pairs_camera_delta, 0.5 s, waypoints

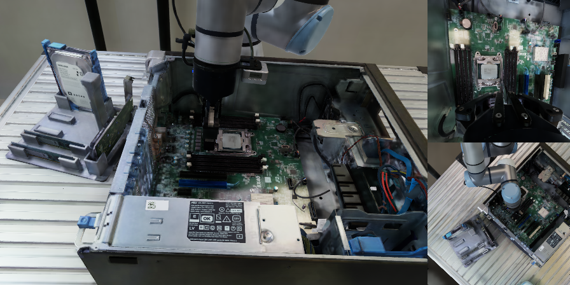R -9 1 594, -6 82 58, -2 58 -82, 8. Camera 473, 6 -70 -71

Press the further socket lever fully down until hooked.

position x=+0 y=+10 z=+7 rotation rx=+0.0 ry=+0.0 rz=+0.0 grip=-1
